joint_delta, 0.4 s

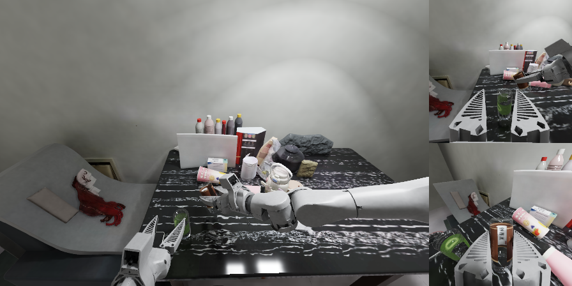R joints 16 -59 -108 -130 73 -8 -34, 499 47 125, 60 57 -55, 69 -73 0, 64. L joints 123 6 5 -149 3 6 1, 346 173 171, 93 -10 -34, -11 -99 0, 84. Base. Camera 47 26 676, 84 0 -54, 0 -100 0

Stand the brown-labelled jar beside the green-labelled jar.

R279522465622173832425496 L500500500500500500500502 B500500500
